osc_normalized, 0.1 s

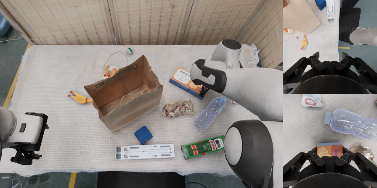R 606 -327 36, -11 -1 -99, -86 50 9, 85. L 280 320 291, -4 -1 -100, -100 -2 4, 85. Camera 216 -14 871, 39 2 -92, 4 -100 -1

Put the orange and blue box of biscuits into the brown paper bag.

[0.002, -0.001, 0.005, 0.000, -0.004, -0.002, -0.06, 0.000, 0.000, 0.000, 0.000, 0.000, 0.000, -1.00]
